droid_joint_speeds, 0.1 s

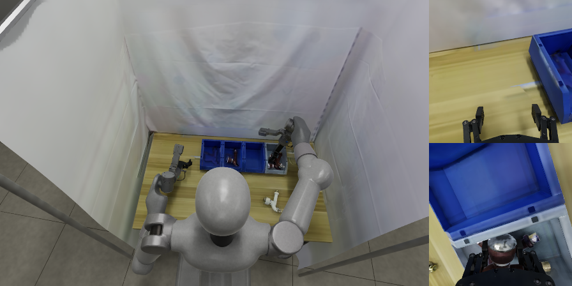R joints 92 28 -129 -35 52 18 79, 536 -286 64, -13 23 -96, 92 -33 -20, 39. L joints 7 20 4 -126 -29 61 10, 458 218 89, 80 -12 -58, -15 -99 0, 70. Camera -190 33 1282, 55 1 -84, 7 -100 3

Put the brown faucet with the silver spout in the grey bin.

[-0.02, -0.01, 0.00, 0.02, 0.00, 0.00, 0.00, 0.62, 0.00, 0.00, 0.00, 0.00, 0.00, 0.00, 0.00, 0.00]
